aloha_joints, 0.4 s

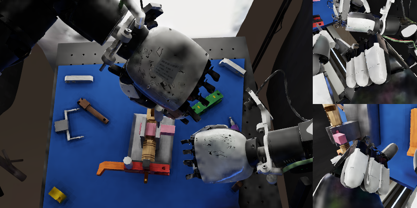R joints -30 -54 58 -98 41 -21, 374 -108 52, -17 -2 -98, 2 -100 1, 26, tips 47 100 66, 49 47 72, 27 75 4, 40 74 -11, 54 71 -26. L joints -10 -89 98 119 -89 -29, 403 7 224, -42 20 -89, -51 -86 5, 12, tips 32 -93 68, 27 -57 71, 13 -73 13, 26 -76 -3, 41 -77 -15. Camera 174 17 684, 46 -1 -89, -2 -100 0
[-0.182, -1.552, 1.711, 2.080, -1.555, -0.504, 0.12, 0.032, -0.093, 0.068, 0.027, -0.057, 0.071, 0.013, -0.073, 0.013, 0.026, -0.076, -0.003, 0.041, -0.077, -0.015, -0.517, -0.943, 1.005, -1.708, 0.710, -0.360, 0.27, 0.047, 0.100, 0.066, 0.049, 0.047, 0.072, 0.027, 0.075, 0.004, 0.040, 0.074, -0.011, 0.054, 0.071, -0.026]

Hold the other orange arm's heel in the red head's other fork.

[-0.182, -1.555, 1.713, 2.080, -1.557, -0.503, 0.00, 0.031, -0.094, 0.069, 0.027, -0.057, 0.071, 0.013, -0.073, 0.013, 0.026, -0.076, -0.003, 0.041, -0.077, -0.015, -0.603, -1.001, 1.058, -1.596, 0.691, -0.494, 0.33, 0.047, 0.100, 0.066, 0.049, 0.047, 0.072, 0.027, 0.075, 0.004, 0.040, 0.074, -0.011, 0.054, 0.071, -0.026]
